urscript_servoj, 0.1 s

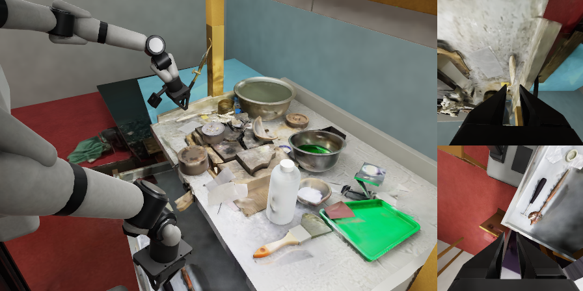R joints -69 81 -100 -110 -13 1 -54, 231 -333 215, -20 -1 -98, 92 34 -19, 22. L joints -63 38 -64 -61 -78 -47 -28, 554 280 264, 33 9 -94, -8 99 6, 24. Camera 149 -741 839, 39 72 -57, 88 -48 0
servoj([-1.2032, 1.4216, -1.7435, -1.9123, -0.2216, 0.0260, -0.9510]) # right
rq_move(192) # right
servoj([-1.0950, 0.6576, -1.1179, -1.0703, -1.3599, -0.8285, -0.4828]) # left
rq_move(187) # left

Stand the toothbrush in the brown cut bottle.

servoj([-1.0787, 0.6405, -1.1076, -1.0445, -1.3853, -0.8221, -0.4674]) # left
rq_move(182) # left
